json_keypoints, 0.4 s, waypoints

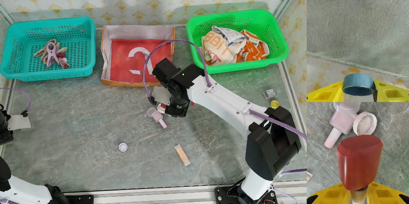R 295 -92 102, 8 1 -100, 93 -37 7, 17. L 250 522 53, -6 30 -95, -93 -37 -6, 30. Camera 1 -2 858, 39 -1 -92, -6 -100 -1
{"right": {"points": [284.9, -93.9, 221.7, 277.8, -85.6, 100.8, 311.7, -99.3, 103.4]}, "left": {"points": [257.6, 486.0, 167.4, 226.7, 513.3, 52.0, 273.2, 531.7, 54.8]}}

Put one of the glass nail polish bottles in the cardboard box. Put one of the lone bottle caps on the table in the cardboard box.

{"right": {"points": [397.9, -72.9, 282.6, 440.8, -67.5, 169.6, 466.9, -76.7, 183.3]}, "left": {"points": [252.4, 473.4, 249.4, 230.0, 504.1, 133.5, 270.6, 521.8, 138.9]}}
